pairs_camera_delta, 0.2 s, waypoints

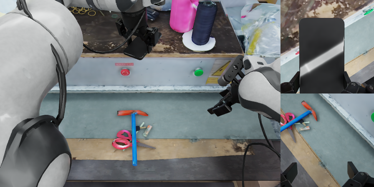R 268 34 772, -36 30 88, 62 -63 47, 88. L -1 -161 754, 12 53 84, 86 36 -35, 74. Camera 933, 0 -59 -80

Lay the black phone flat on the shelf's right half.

R: position x=+0 y=+0 z=+0 | L: position x=+2 y=-39 z=+26 rotation rx=-0.2 ry=-5.8 rz=-3.7 grip=-41
